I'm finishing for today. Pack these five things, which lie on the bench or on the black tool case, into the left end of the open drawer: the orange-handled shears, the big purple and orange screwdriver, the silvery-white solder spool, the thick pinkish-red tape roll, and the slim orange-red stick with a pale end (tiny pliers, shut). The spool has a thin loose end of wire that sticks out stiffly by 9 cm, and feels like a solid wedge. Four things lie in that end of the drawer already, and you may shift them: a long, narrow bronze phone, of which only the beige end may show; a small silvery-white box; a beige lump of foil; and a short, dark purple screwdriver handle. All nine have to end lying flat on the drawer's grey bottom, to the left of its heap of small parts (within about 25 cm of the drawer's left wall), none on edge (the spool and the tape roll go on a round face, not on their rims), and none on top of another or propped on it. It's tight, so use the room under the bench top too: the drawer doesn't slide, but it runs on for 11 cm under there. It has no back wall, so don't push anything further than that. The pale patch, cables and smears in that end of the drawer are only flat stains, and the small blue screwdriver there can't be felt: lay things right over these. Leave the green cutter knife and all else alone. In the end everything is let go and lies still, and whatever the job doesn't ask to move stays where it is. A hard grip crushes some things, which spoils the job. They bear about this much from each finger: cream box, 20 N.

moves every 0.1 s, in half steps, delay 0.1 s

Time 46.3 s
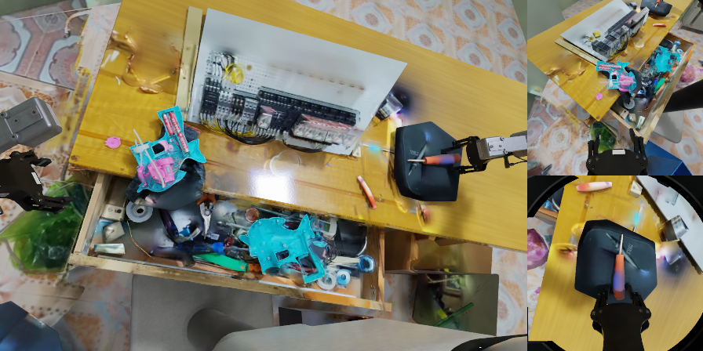C565 R684663325474596510484486598044e661564261 L461656293544586527552500415068e423569199

Re504508495
Re506506493
hold
R503502497
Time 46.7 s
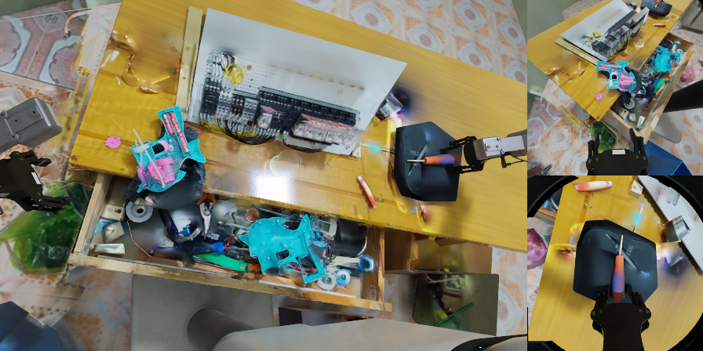C565 R683664326474596509484486598044e662565261 L461656293544586527552500415068e423569199

R503502497500502500460
R501502498500500500460
R501500498500500500469
R500500500500500500469
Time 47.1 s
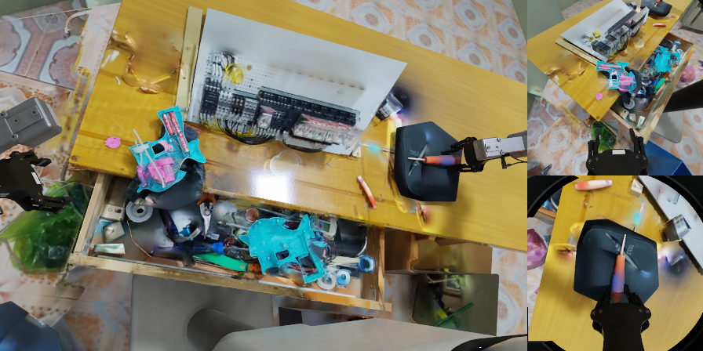C565 R683664325474596510484486598031e662565261 L461656293544586527552500415068e423569199

R500500500500500500469
R500488500
R500476500
R499468504
